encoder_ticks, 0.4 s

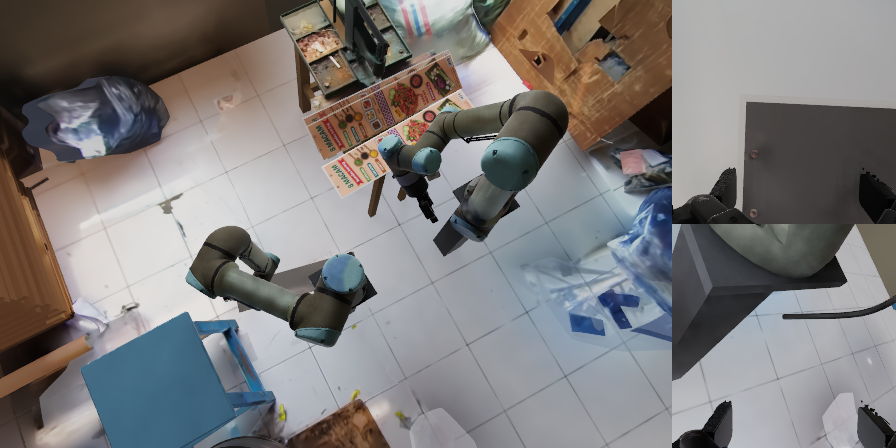R joints 112 -86 145 -106 -88 -51, 52 -102 638, -67 -21 -71, -73 39 57, 87. L joints 124 20 82 -190 -92 -132, 268 613 14, 0 -5 -100, -23 -97 5, 88. Camera -208 429 2247, 24 -14 -96, -52 -86 0
3318,1067,3703,846,1052,1473,87,3464,2275,2976,-115,998,547,88

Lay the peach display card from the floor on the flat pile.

3562,1282,3664,625,923,1338,88,3464,2275,2976,-115,998,547,88
